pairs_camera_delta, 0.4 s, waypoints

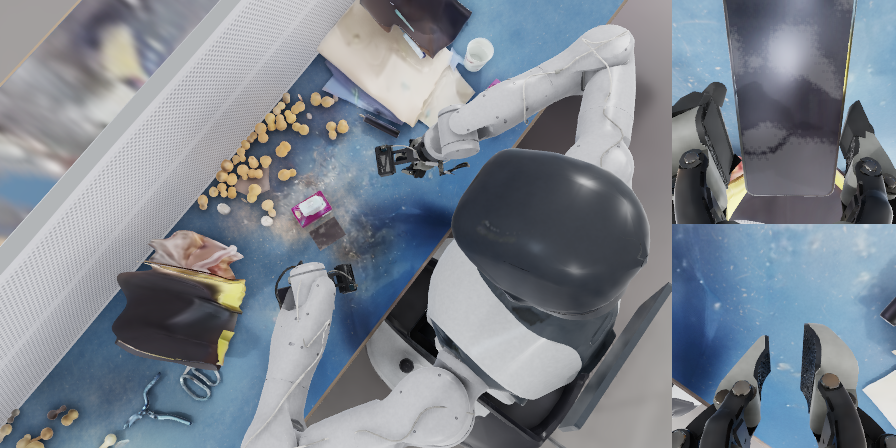R 173 -147 1329, -34 19 92, -13 -98 16, 21. L -80 180 1315, -12 18 98, 24 96 -14, 70. Camera 1411, 0 -15 -99

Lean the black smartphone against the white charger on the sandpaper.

R: position x=+0 y=+0 z=+0 grip=+1 | L: position x=+24 y=-55 z=-1 rotation rx=-0.9 ry=-8.5 rz=+26.1 grip=-41
